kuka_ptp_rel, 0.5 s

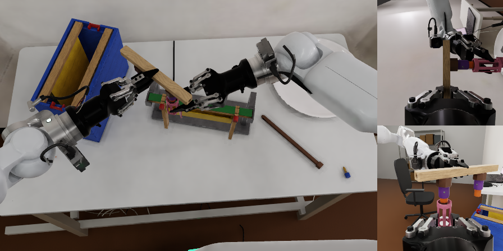R joints 20 53 -69 69 75 11 -69, 480 54 354, -29 93 -24, 96 29 0, 25. L joints -18 -16 71 -112 19 -13 -21, 511 88 438, 58 -81 0, 0 0 -100, 14. Camera 108 26 1081, 40 -1 -91, -2 -100 0

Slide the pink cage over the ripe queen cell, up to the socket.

R: PTP_REL {A1 0.84, A2 -0.39, A3 -0.12, A4 0.83, A5 -0.28, A6 -1.17, A7 0.29}
R: GRIP(0.0)
L: GRIP(0.0)
